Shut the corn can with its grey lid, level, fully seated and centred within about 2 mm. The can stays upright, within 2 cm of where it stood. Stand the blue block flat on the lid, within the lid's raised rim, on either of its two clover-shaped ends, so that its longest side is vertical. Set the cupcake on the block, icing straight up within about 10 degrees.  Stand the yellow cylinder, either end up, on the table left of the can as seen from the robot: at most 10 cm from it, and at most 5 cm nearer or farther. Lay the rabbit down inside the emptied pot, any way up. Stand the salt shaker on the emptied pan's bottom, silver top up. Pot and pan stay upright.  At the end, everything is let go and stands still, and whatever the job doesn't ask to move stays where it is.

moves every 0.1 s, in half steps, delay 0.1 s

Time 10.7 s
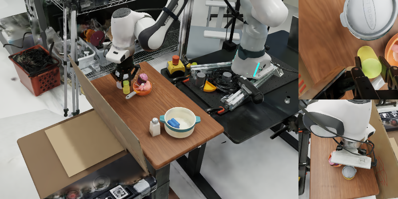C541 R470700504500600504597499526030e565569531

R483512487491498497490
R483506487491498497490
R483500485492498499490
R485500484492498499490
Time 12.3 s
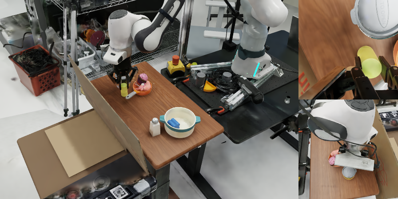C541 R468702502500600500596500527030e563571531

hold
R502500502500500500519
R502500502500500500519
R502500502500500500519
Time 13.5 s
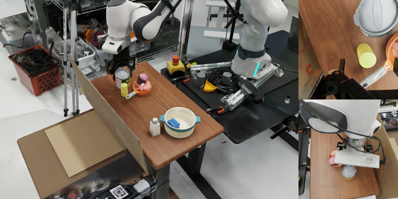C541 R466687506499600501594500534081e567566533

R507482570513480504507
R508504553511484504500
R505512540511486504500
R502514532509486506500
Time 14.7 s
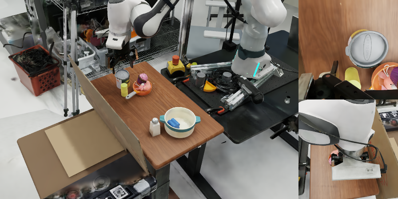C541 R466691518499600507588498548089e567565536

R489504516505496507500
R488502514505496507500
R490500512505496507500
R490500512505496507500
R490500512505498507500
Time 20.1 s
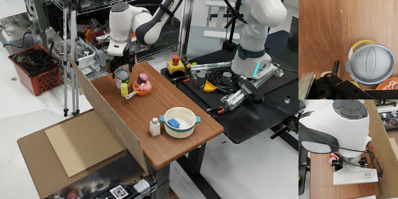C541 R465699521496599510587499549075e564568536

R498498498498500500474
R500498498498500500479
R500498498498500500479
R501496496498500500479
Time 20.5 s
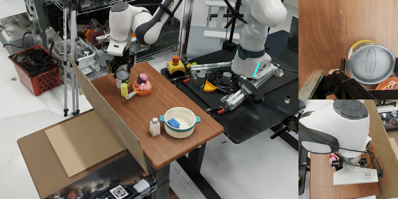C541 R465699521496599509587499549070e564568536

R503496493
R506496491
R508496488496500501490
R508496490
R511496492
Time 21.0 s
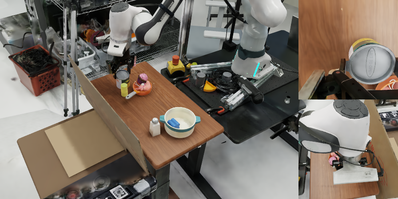C541 R465699520496600509587499550070e564568536

R509496494
R509496494
R509500494494500499490
R509504494492500499490
R509506494485502495490
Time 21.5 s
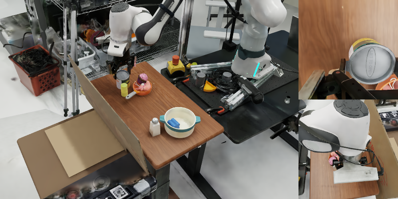C541 R465699519496600508587499550070e564568536

R511510494478500490490
R511512494473500487490
R508512497471500485490
R501510496477498488490
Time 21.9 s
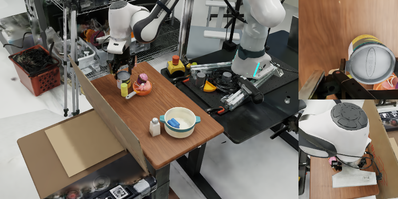C541 R467699519501600498587500549070e563568540

R497508492484498493490
R496508489491498496490
R499508484493498497490
R499506484494498499490
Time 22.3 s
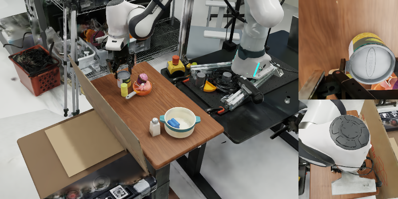C541 R467700520504600494587500549070e562569542

R500506488
R499504492
R499504496
hold
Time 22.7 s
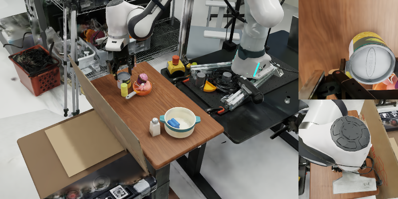C541 R467700518504600491587501549070e562570542

hold
hold
hold
hold
R500502502502500500519
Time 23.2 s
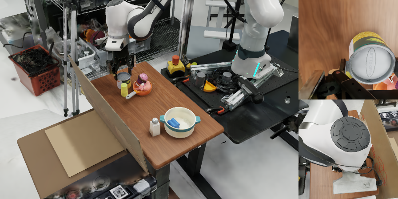C541 R467700518504600491587501549070e562570542

R500502502502500500519
R500502502502500500519
R498500502502500500511
R497470505
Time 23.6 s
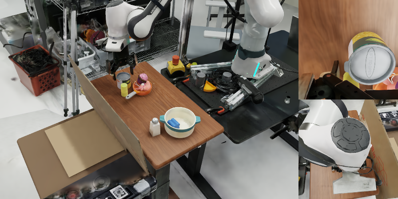C541 R467701518505599491587500549089e562570542

R493444507
R502414502
R514390498504500501500
R537402477507500507460
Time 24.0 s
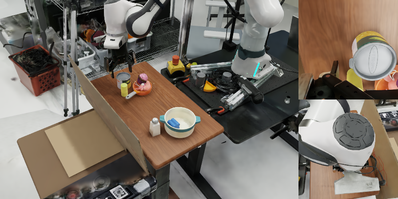C541 R465694517504600491587501550089e564568541

R559424455510502510460
R576452446512502510463
R585478442514502512474
R585490444517504515484
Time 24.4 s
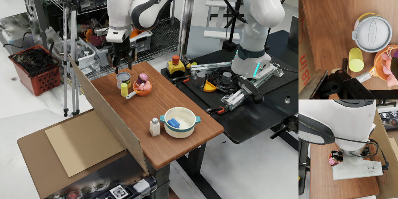C541 R470685508501600493586503551054e571562539

R584496446517504517495
R584496446517504517500
R582494449515504518500
R578492449516504520500
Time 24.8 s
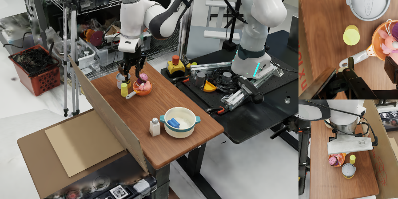C541 R481687495494600501585504552049e577558533

R576492450514504520500
R576492448514504520500
R576492448514504520500
R574492446512502520500
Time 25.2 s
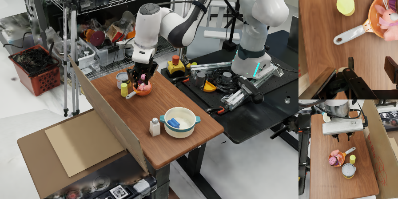C541 R490688485488599507585506552049e581556530

R574492446512502520500
R572492446512502520500
R571492444510502521500
R569492445509504519500
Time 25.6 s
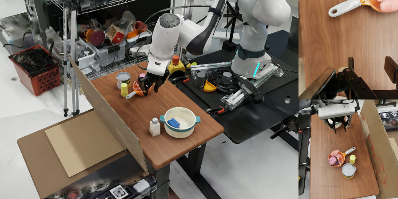C541 R500689474481597513584509554049e586555525

R570492447509504519500
R568492449511504518500
R568492449513504518500
R566494449513502518500
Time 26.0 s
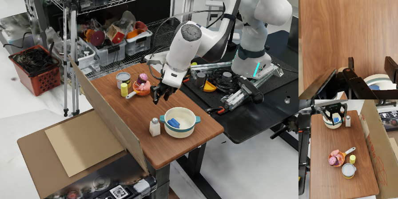C541 R510689462474595517583513554049e589555521

R563494446514502520500
R557496443514502520500
R549498444511504518500
R534498453509504515500
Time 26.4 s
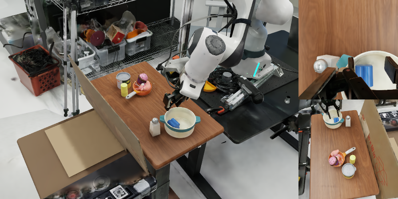C541 R520689453468592523582515556049e592556516

R523500461508504513500
R515500469506504513500
R511500474506502513500
R512500476506502511500
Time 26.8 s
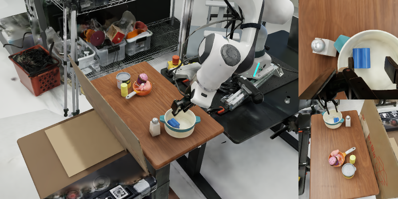C541 R525690447465590526582516556049e593557512

R511498480504502511500
R507498482504502511500
R502496489502502510500
R503496491504502509500
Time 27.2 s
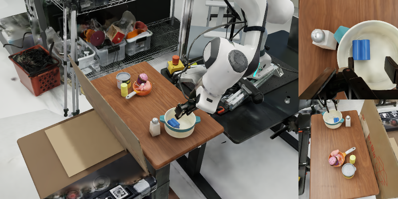C541 R527690444463589527581516556049e594558510

R502496489504502509500
R506496487504502509500
R504496489502502510500
R501496494502504510500
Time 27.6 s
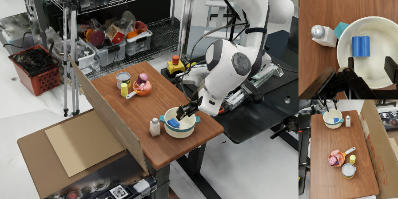C541 R528690442463588528581516557049e594559509

R496494499501504508500
R494494501501502508500
R494494501499502508500
R494494501499502508500
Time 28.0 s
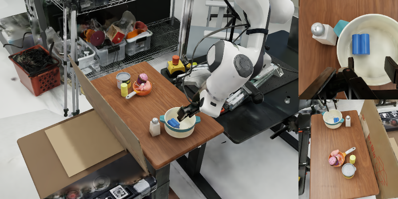C541 R528690442462588529581517556049e594559508

R496496503
hold
hold
hold
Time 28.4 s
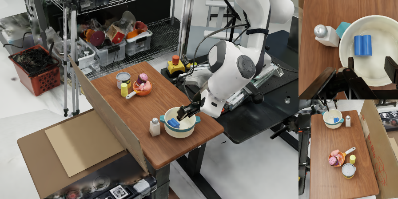C541 R528690442459586529581519556049e594559508

hold
hold
hold
hold
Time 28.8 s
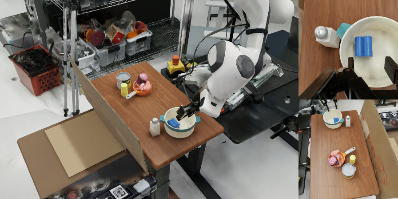C541 R528690442459587529581519555049e594559508

R504500501
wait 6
R493516505
R484534511
R475552517
R470564516
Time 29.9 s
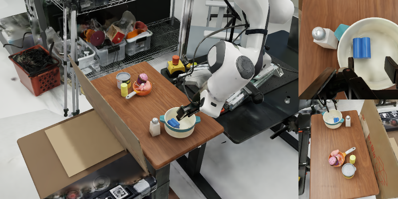C541 R527692444459586530581519556049e593560508

R472562511
R473556507
R476546502
R479536498
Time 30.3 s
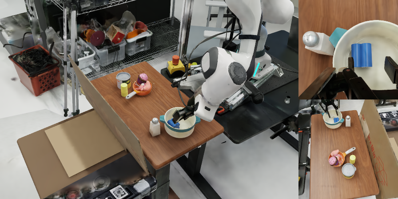C541 R524699447460586530581518556049e590562506

R479530496
R481528495
R481524493
R481526493
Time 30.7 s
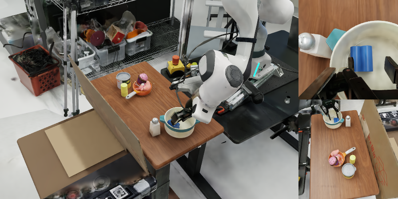C541 R523702448460586530581518556049e588563505

R479526494
R479524494
R481524493
R482524493
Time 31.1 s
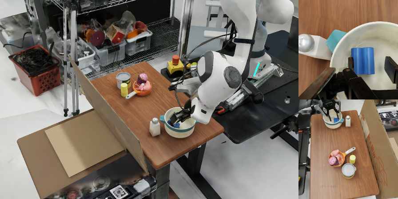C541 R523704449460586530581518556049e588564505

R484520491
R486516488
R485512486
R485512486
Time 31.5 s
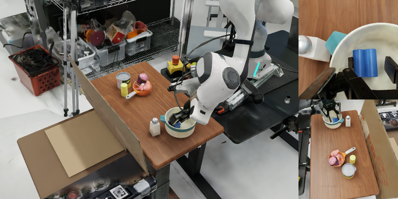C541 R522705449460587530581518556049e587565504

R486510488
R490508492
R495504495
R499500496
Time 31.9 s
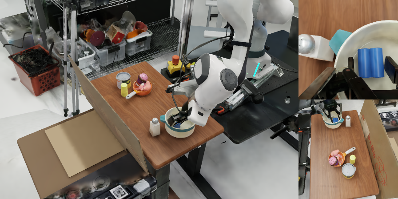C541 R520707448460587529581519555049e586566504

R502498498
hold
hold
hold
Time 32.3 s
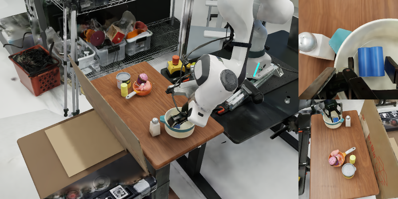C541 R520707447459587529581519556049e586566503

hold
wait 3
R502498502502502500460
R502498502502502500460
R502498502502502500460
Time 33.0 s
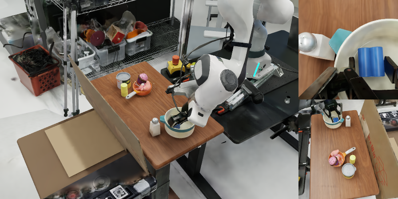C541 R520706447459587529581520555037e586566503

R503498504502502498463
R503498504502502498463
R503498504502502498464
R513476496
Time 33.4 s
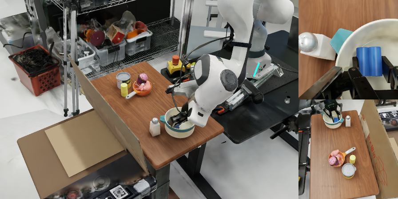C541 R520706447459587529581520555037e586566503

R524454488
R530424484496510503490
R532398484493516507490
R524390498488528514490
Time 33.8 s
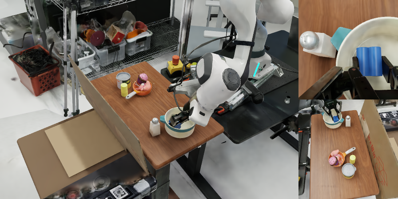C541 R522698445459586530584522550036e589563505

R516392509485538519490
R507410525482544522490
R502426536480548522490
R496442547480548522490
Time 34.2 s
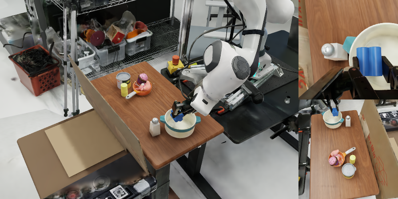C541 R522687445456584532588534532036e594559509

R492452554480548522490
R484462560478548522490
R478468561478546524490
R473478566478546526490
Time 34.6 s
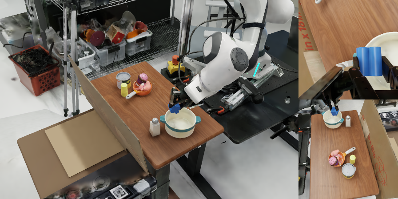C541 R519682451455583534589546505036e596556512

R468486569478544526490
R462492570477542529490
R459496568477542529490
R459498566475540529490
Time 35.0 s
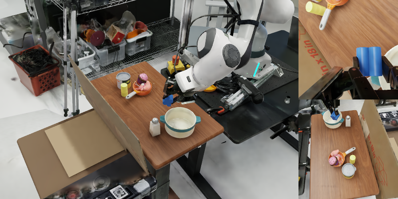C541 R512681461453580538580557479036e596555514

R459500564473540529490
R459500564473538529490
R459500564473538529490
R459500564471538530490
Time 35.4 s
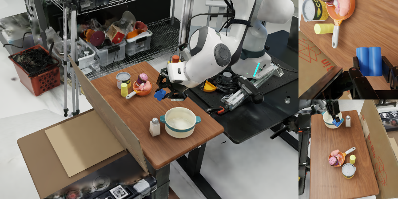C541 R505682470450577541563564456036e594555515

R458500562470538528490
R458502562470538528490
R458504562470536528490
R458506562471536530490
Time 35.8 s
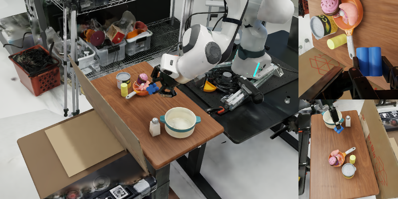C541 R497682480448574543538565434036e593555517

R460508562471536530490
R460510562469536530490
R458512560468534528490
R458516558468534528490
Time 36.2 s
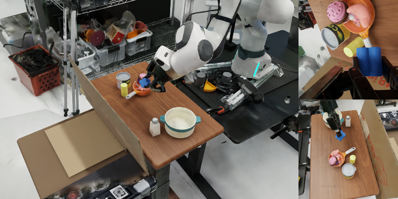C541 R491682488445571544515560422036e591555518

R458518558470534528490
R458518558470534528490
R457518556469534530490
R455518557469532530490
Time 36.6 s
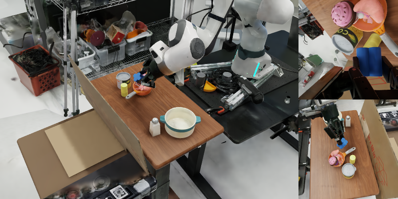C541 R484683497443568546490549414036e589556519

R453518557469532530490
R451518556469532530490
R449518554467532530490
R448518550468530528490
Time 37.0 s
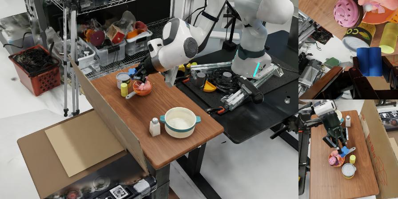C541 R478684507441565547466533412036e586557519

R451518545470526526490
R459518534475520521490
R464518527479516518490
R469516522482512515490
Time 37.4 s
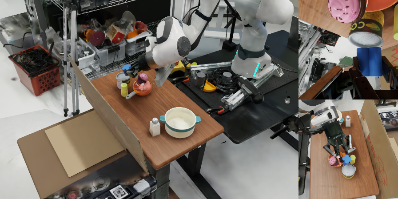C541 R472685514439563548449516415035e583559519

R473516517484510513490
R476514514486506511490
R478514512487506508490
R481514509489502506490
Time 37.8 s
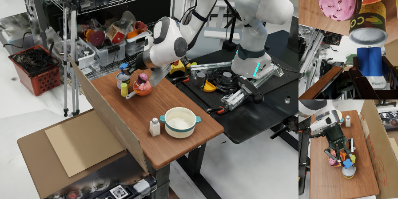C541 R469685517438561549442507419035e581560518

R481514509491502506490
R482514511489502506490
R484514511491502504490
R487514506492500501490
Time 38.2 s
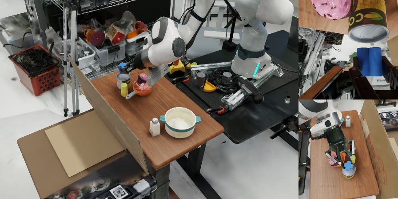C541 R467686519438561550439502421035e581561518

R490512502494496499490
R492512499496496499490
R494512499496494499490
R494512499496494499490
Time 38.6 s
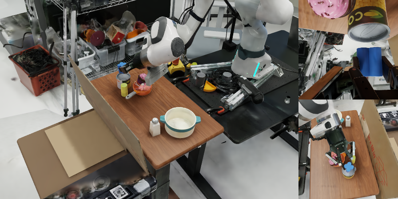C541 R466686519437561549439501421035e580561518

R496510501
R498506500
hold
hold
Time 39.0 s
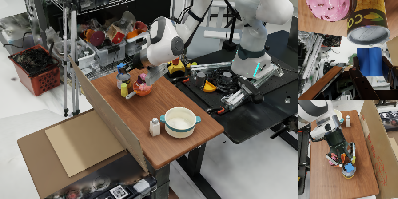C541 R466687519437562547440500420035e579561519

hold
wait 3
R504510499
R506520499
R506526501
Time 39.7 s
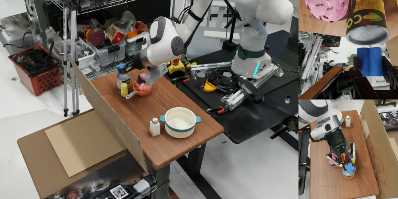C541 R466688519437562547440500420035e579562518

R504530499
R502526500
R500522498
R499514496
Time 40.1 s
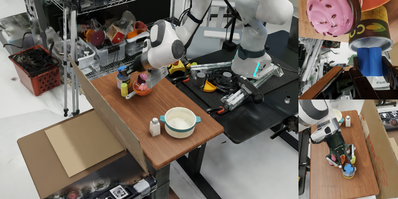C541 R467692520437562547440500420035e578563517

R499508496
R499504496
R499500496
hold
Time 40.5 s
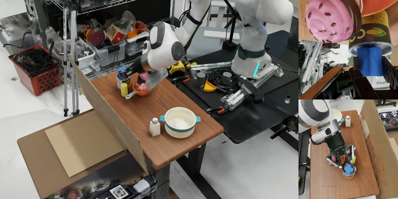C541 R466693519437562547440500420035e577564516

hold
hold
hold
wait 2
R500500502502500500517
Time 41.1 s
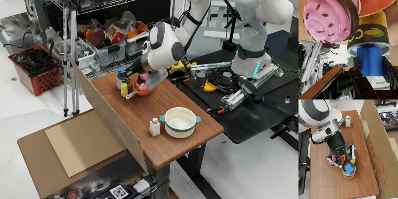C541 R467693519437562547440500420035e577564516

R500500502502500500517
R500500502502500500517
R500500502502500500510
R516484489
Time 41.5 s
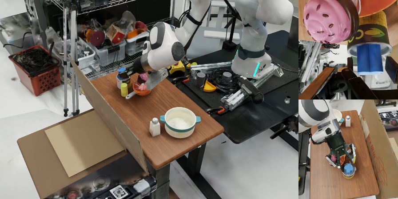C541 R467693519437562547440500420052e577564516

R533468478
R551450466499498496518
R568434461499498492518
R574434472496490478516
